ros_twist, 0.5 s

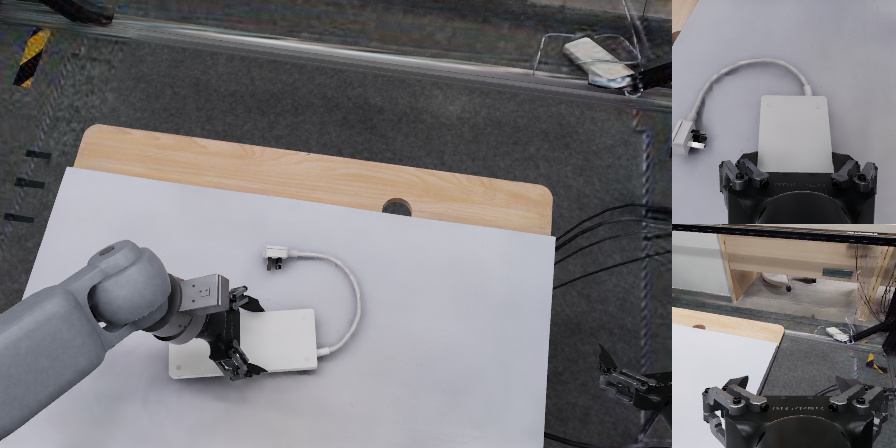R 422 -351 145, 78 20 -59, 25 -97 0, 102. L 375 143 21, 10 -47 -88, -98 -21 0, 86. Camera 108 -3 1130, 39 6 -92, 15 -99 0

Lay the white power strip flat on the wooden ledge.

right_twist: {linear: {x: 0.007, y: 0.047, z: 0.036}, angular: {x: -0.18, y: -0.27, z: 0.16}}
right_gripper: {position: 0.102}
left_twist: {linear: {x: 0.008, y: 0.001, z: 0.165}, angular: {x: 0.00, y: 0.00, z: 0.19}}
left_gripper: {position: 0.045}
